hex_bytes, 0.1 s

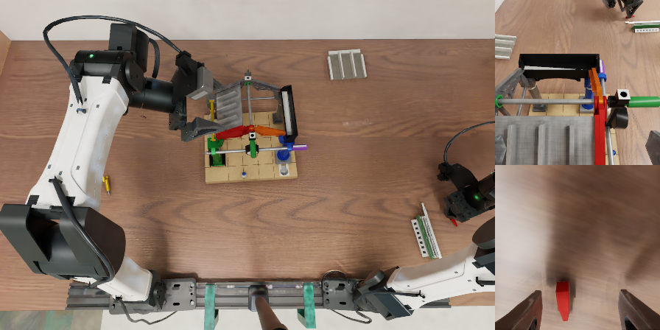R 550 760 142, 9 99 -13, 93 -4 37, 49. L -57 517 304, 87 49 8, 9 0 -100, 92. Camera 784, 0 94 33, 100 0 0

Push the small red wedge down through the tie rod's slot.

800800800800800800781800800800800800800002
